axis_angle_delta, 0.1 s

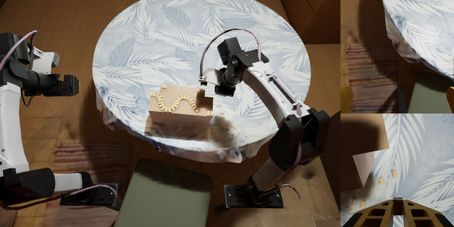R 365 -193 179, 31 9 -95, 92 -27 28, 8. L 279 353 305, 48 -2 -88, 1 -100 3, 93. Camera -112 -23 841, 48 3 -87, 2 -100 -2

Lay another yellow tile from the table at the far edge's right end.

right position: 0.3 3.1 2.3; rotation: 0.19 -0.59 0.78 2.5; gripper: 0.4
left gripper: 9.4
